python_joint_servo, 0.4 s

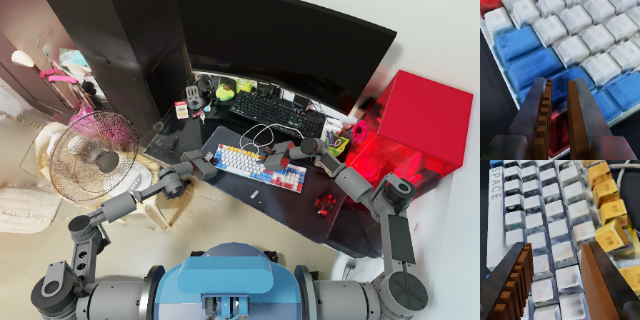R joints -14 75 -44 -55 -50 133, 548 -118 75, 18 70 -69, 87 -45 -23, 22. L joints 23 72 -69 -62 28 -13, 557 81 46, 50 -55 -67, -74 -67 0, 7. Camera 11 -19 1143, 45 -1 -89, 0 -100 1
right.servo_j([-0.242, 1.316, -0.772, -0.953, -0.866, 2.325])
right.gripper.move(0.022)
left.servo_j([0.394, 1.265, -1.209, -1.086, 0.496, -0.225])
left.gripper.move(0.007)

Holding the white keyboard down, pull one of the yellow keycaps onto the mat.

right.servo_j([-0.260, 1.456, -0.529, -0.875, -0.815, 2.279])
right.gripper.move(0.023)
left.gripper.move(0.006)
